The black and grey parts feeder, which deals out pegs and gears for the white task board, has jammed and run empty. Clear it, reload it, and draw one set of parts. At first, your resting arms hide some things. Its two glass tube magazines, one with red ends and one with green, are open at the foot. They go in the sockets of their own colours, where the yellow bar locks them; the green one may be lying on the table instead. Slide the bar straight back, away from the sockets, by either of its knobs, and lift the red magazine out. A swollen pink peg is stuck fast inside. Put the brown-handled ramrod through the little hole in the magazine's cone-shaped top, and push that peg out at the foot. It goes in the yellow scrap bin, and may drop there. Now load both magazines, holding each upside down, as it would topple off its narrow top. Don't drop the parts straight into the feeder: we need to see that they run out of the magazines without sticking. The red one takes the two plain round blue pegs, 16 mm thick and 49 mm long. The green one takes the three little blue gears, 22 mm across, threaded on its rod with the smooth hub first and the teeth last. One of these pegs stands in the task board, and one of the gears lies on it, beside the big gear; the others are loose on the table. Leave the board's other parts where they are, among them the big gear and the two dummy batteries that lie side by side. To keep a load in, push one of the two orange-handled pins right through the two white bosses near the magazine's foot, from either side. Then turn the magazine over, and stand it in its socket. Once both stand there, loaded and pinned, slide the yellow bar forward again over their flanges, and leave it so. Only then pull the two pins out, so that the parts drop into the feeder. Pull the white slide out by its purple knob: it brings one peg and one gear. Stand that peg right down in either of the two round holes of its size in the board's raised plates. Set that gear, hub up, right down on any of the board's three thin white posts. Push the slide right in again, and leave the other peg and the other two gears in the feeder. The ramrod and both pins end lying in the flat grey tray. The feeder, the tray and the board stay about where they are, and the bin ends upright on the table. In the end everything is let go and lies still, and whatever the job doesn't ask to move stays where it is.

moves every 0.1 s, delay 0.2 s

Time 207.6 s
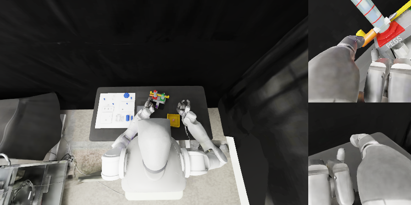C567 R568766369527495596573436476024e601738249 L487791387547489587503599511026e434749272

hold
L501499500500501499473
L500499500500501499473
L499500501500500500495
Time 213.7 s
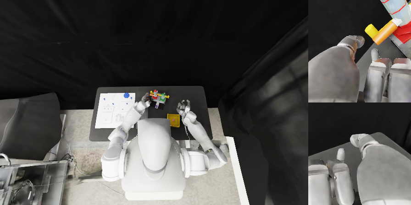C567 R568766369527495596573436476024e601738249 L482790397558500581500600499026e429741285

L506500498
L512500497
L512500497
L510500498
L509500498
L509500498
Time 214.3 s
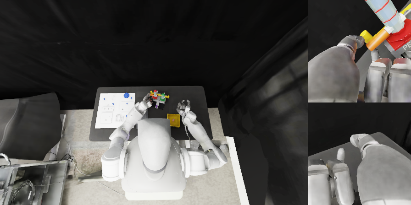C567 R568766369527495596573436476024e601738249 L486790396559500581500600499026e431742285

L505500499
hold
L499500500500500500472
L499500500500500500472
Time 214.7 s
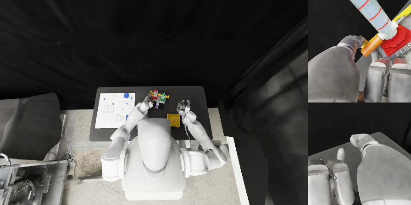C567 R568766369527495596573436476024e601738249 L489790396559500581500600499026e433742285

L500501500500500500489
L500501500500500500489
L500500500500500500489
L495500501
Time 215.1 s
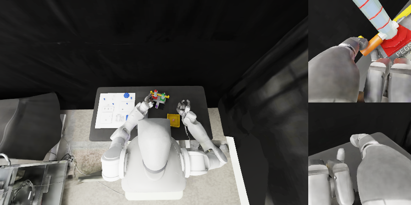C567 R568766369527495596573436476024e601738249 L489790396559500581501600500013e432742285

L491500502
L488500502
L488500502
L488501503
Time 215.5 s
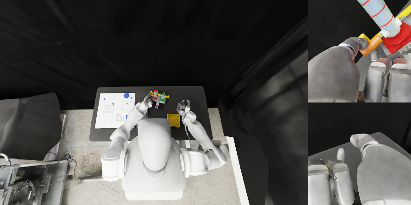C567 R568766369527495596573436476024e601738249 L487790396559500581500600500013e431742285

L489501503
L489500502
L489500502
L489500502
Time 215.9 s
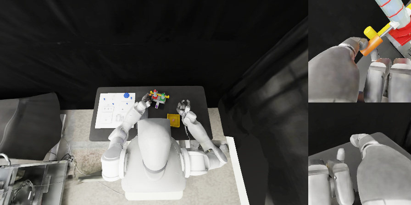C567 R568766369527495596573436476024e601738249 L482790397559500581500600500013e429741285

L489500503
L489499502
L490499501
L494499501
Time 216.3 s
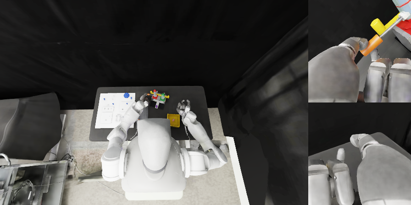C567 R568766369527495596573436476024e601738249 L477790398559500581500600500013e427741285

L495495497
L494490494
L493491494
L493491494
